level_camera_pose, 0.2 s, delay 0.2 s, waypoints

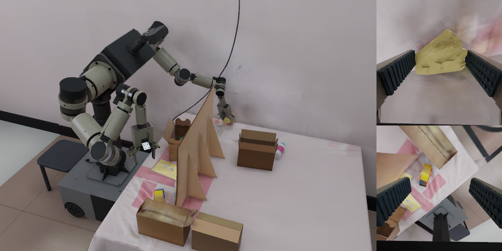R -191 943 1106, -2 100 -1, -90 -2 -44, 76. L 279 1298 1955, 25 91 33, -80 0 60, 65. Camera 1325, 0 56 83, 100 0 0
R452736527498600499410498456076 L570825739525591533420500560065

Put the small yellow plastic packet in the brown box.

L570821739524591533420500560060
